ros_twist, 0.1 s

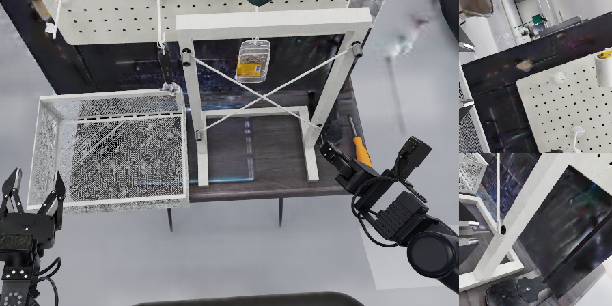R 479 -229 148, 83 40 -40, 1 -71 -70, 13. L 390 327 280, 100 2 -1, 1 -94 -34, 54. Camera 137 0 925, 41 -1 -91, -3 -100 0

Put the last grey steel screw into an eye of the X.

right_twist: {linear: {x: 0.000, y: 0.000, z: 0.000}, angular: {x: 0.00, y: 0.00, z: 0.00}}
right_gripper: {position: 0.000}
left_twist: {linear: {x: 0.000, y: 0.000, z: 0.000}, angular: {x: 0.00, y: 0.00, z: 0.00}}
left_gripper: {position: 0.055}
